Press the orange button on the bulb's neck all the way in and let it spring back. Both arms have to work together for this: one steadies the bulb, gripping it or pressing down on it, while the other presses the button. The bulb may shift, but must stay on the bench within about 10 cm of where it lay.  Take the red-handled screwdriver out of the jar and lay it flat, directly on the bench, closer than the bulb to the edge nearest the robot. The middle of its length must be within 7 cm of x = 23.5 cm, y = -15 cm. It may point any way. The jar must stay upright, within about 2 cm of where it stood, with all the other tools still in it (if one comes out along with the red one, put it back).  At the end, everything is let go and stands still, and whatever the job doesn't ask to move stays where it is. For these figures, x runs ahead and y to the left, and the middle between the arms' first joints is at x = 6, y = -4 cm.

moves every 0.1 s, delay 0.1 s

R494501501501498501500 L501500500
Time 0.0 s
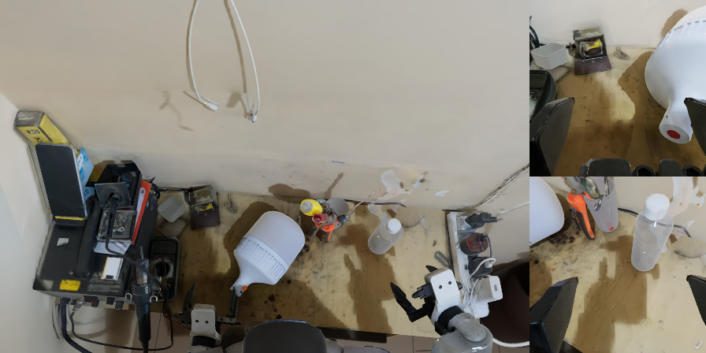C569 R576735286468561572592503538081e577731224 L474757286513528595599501487082e468728199

R488501502503496502500 L502501499
R483502503504494502500 L502501499
R481501503504493501500 L503501499499501500500
R481502503504492501500e496501495 L503502499
R483501502503493501500e498499493 L503502498
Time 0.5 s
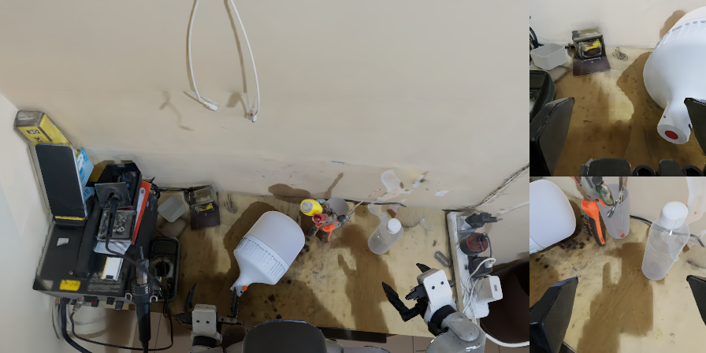C569 R571735287462557573590504543081e575734224 L475757286513528595599500487082e468728199

R482501502503493502500 L503501499
R482500503504493503500 L503501498499501501500
R480501503504493502500 L503501498
R480501503504493502500 L503501498
R480502503504493502500e496501495 L503501499498501500500
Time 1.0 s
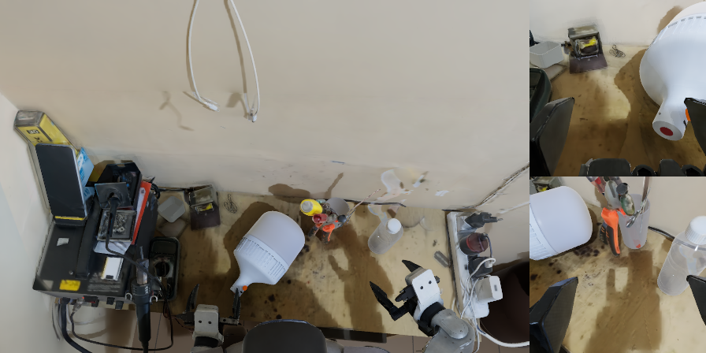C569 R564736288454552572586505551081e573735223 L476757285514529595599501485082e468728199

R480502502504492502500e496500493 L503501498
R483501501503493502500 L503501498
R485500503504494502500 L503501498
R484501502503495502500 L503501499
R482501503504494502500 L503501499
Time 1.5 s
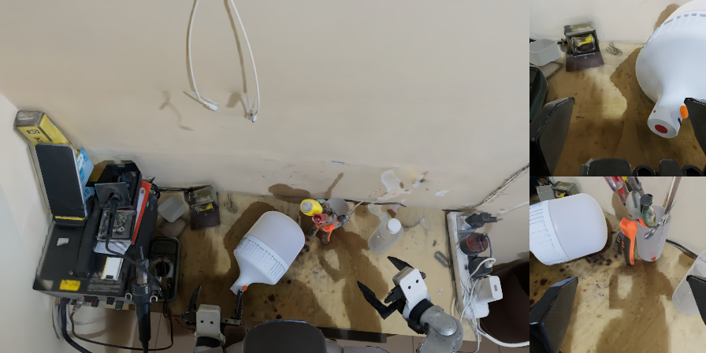C569 R557737289447547570581505558081e571736222 L477758285515530594599500485082e468728199

R481501503504494502500 L503502498499501501500
R480501503504493501500 L503502498
R481502503504493501500e498500497 L504503498
R482502503504494501500e500499497 L504503498498501500500
R481501503504494502500 L503503497
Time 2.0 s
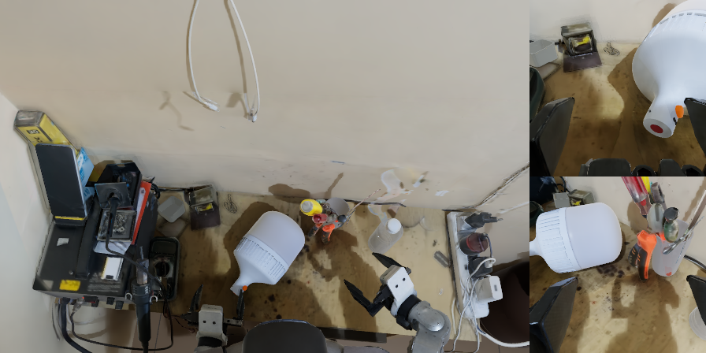C569 R550738291440542568576503565081e569738223 L478758285515530594599501484082e469728199

R480500504503495502500 L503503497
R480501504502495502500 L504501498
R480501504502495501500 L504501498499501500500
R481502503503496501500 L503502498
R481502504503496501500e500500501 L503502498498501500500
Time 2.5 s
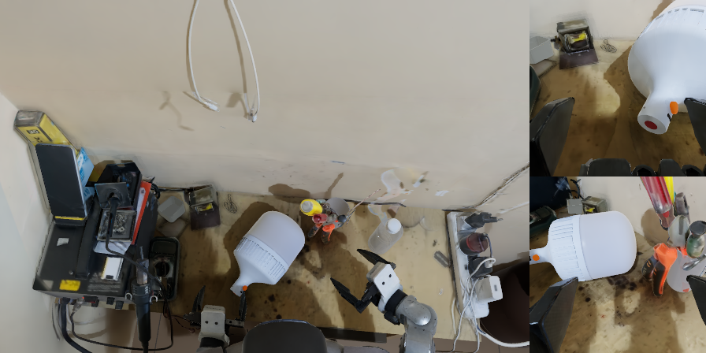C569 R543739293435538565572504569081e568739223 L479758284516532594599500483082e469727199

R481501504503496501500e502499501 L504502498
R481501503503495501500 L504502498
R480500503502496502500 L504501498
R481500505502496502500 L503501498499501501500
R481501506502497501500 L504502498
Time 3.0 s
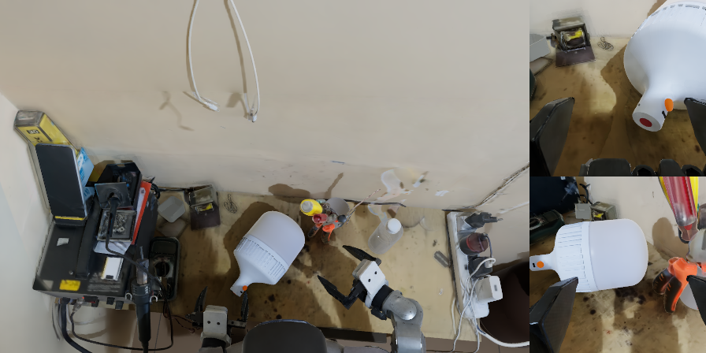C569 R536740295431535563569503573081e568739225 L481759284517533593598500482082e469727199

R481502505 L504502498
R482502505 L504502498498501500500
R482502505501498500500e502501508 L504502498
R481501504502497501500e503500508 L503503497
R481500503502497501500 L503501498
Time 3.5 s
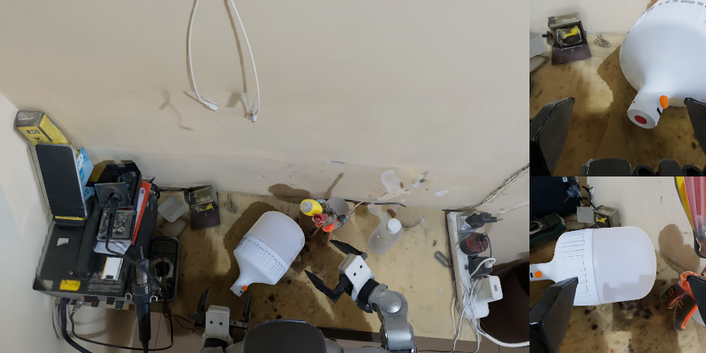C569 R530741298431535563567501574081e567741229 L482760283517534592598500481082e469727199

R480499504501497502500 L503501498499501500500
R480499505 L504502498
R481501505 L504502498
R482502505 L504503497498501500500
R482502506 L504503497
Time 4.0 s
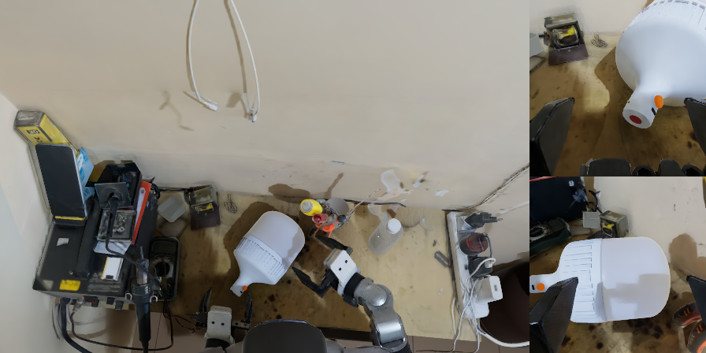C569 R523742301428533561565502576081e567742234 L483760283518534592598500481082e470727199

R482502506501499500500 L504503497
R482502505e498502511 L504502498498501500500
R483501505e499501511 L504503498
R487499502 L503502498
R486499501501498502500 L503500499
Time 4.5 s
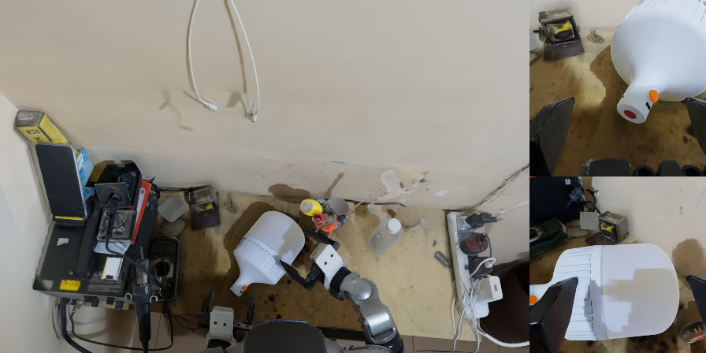C569 R517743304429534562566500575081e565744239 L484761282519536591598500480082e470727199

R487499502 L503501499
R485498504 L503501498
R487498504 L503501498499501500500
R488499503 L503501498
R489498503 L503501498
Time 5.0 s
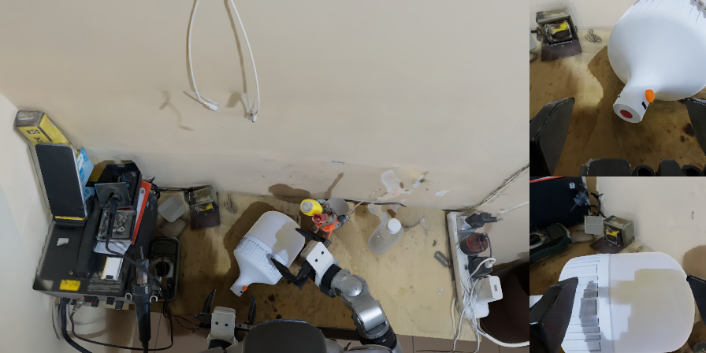C569 R512744305428533561565501576081e564745242 L485761282520536591598500479082e470727198

R490498503 L503501499
R491498502 L502501499
R492498502 L502502498498500500500
R492497502e501499507 L502502498
R492497502e502499507 L502501499
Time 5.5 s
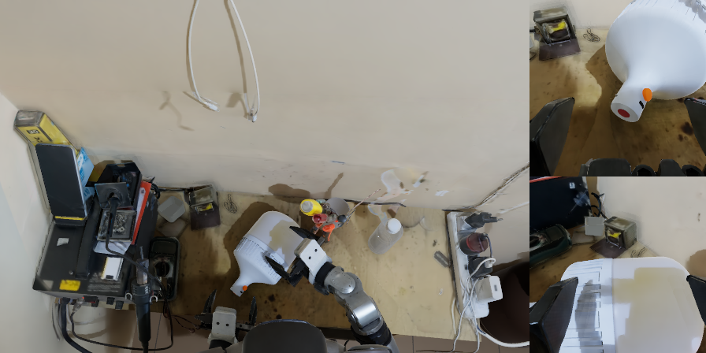C569 R510745307429534561566501575081e562745244 L486761282520537591598500478082e470727198

R491497500501497501500 L502500499
R490495499501497502500
R492495500501498502500
R492495500
R492496500 L501500500
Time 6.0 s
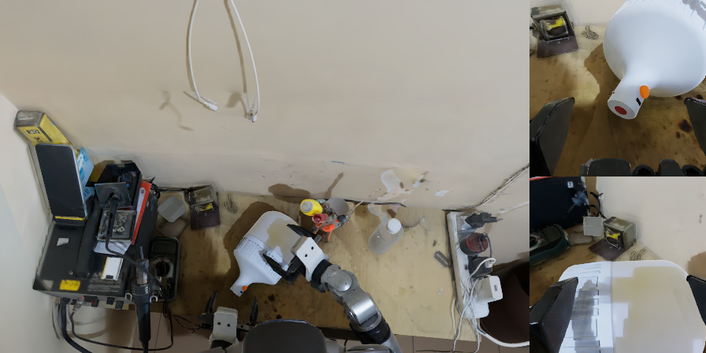C569 R508745308429534561565501576081e562745246 L486761282520538590598500478082e470727198

R492496500
R492496500
R492496501 L501500500
R492496501 L501501500499501500500
R492496501 L501501499
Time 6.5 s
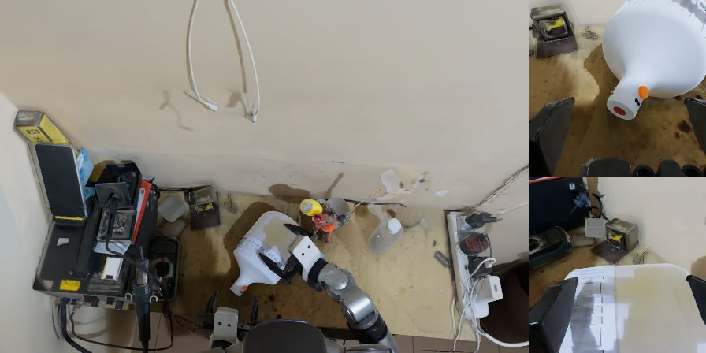C569 R506745308428534561565502576081e561745247 L486761282520538590598500478082e470727198

R494496500
R496496500
R497495500
R497495500
R497495500
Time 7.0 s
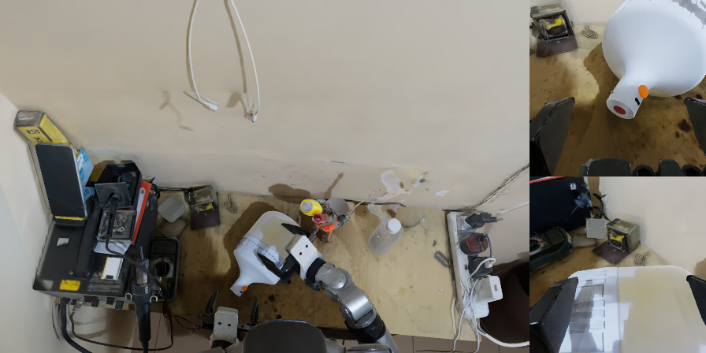C569 R505746309428534560565502576081e561745248 L486761282520538590598500478082e470727198

R497496500
R498497500
R498497500
R499498500
hold
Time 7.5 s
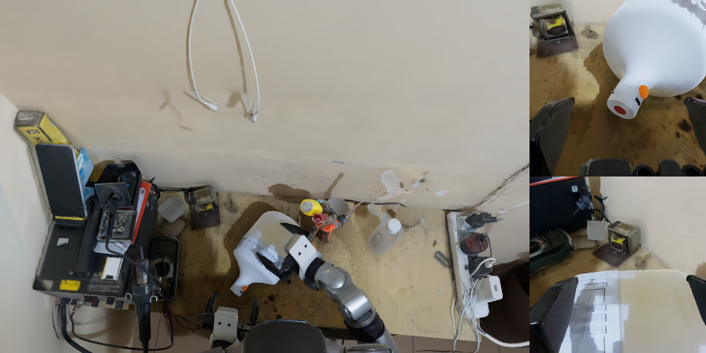C569 R504745309427533560564501577081e560746248 L486761282520538590598500479082e470727198

hold
hold
R501504499 L500500501
R501507500 L499500502
R502510500 L499501502
R502511500 L499500502
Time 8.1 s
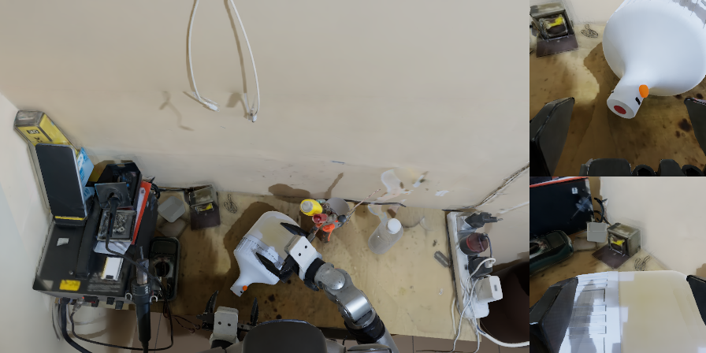C569 R504746309427532561565501576081e561746247 L486762282520539590598500478082e470727198

R502510500 L499500501
R502509500 L499501501
R503509500 L499501502
R503509499 L499501502
R502508499 L499501502
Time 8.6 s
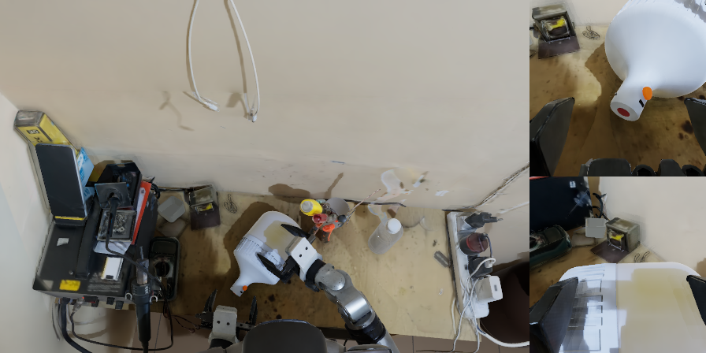C569 R505748309427532561565501576081e561745245 L486761282520538590598501478082e470727199

R502507499 L499502501
R502507499 L499502501
R502507499
R502507499 L500501501
R502507499 L500501502
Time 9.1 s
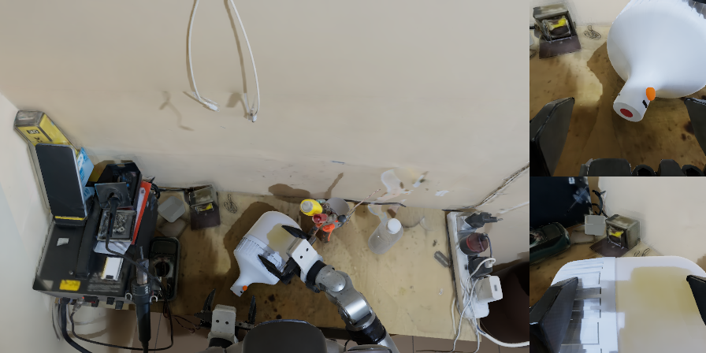C569 R506750309427532561565501576081e562745244 L485762283520538590598500479082e470728199

R502508498 L499502502
R502509498 L499502501
R502510498 L499502501
R503512498
R503513497497500498500 L499502501
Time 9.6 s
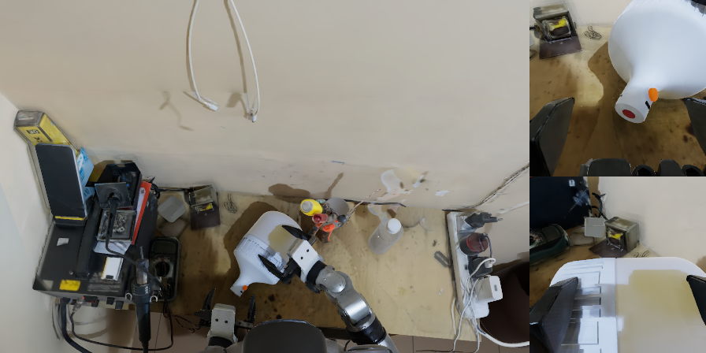C569 R506750309427529562564500576081e562745243 L485762283520538590598500479082e470728199

R504514497497500498500 L499502501
R504514497496500497500
R504514497496500497500
R504514497495501497500
R504514498496501497500
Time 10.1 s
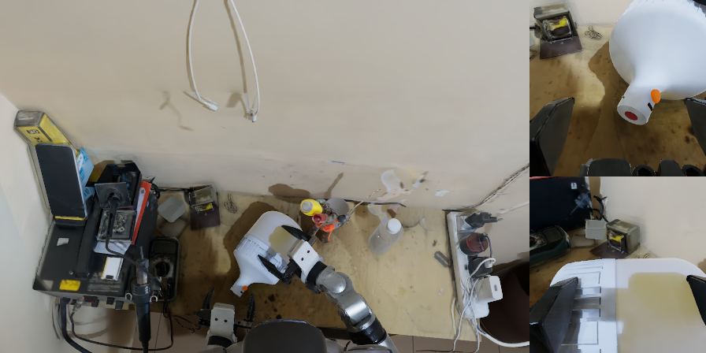C569 R505750309426527562564499577081e562745242 L484762284520538590598500479082e470729200

R505514498495501497500
R504514498495501497500
R504512498496501497500
R504511498496501497500
R504511498496501497500
R504511498496501497500
R503511498496500497500
R503511498496500497500
R504511498496501497500
R504511498496501497500
R504511498496501497500
R504511498496501497500
R504511498496501497500 L496502503
R504511498496501497500 L492503506
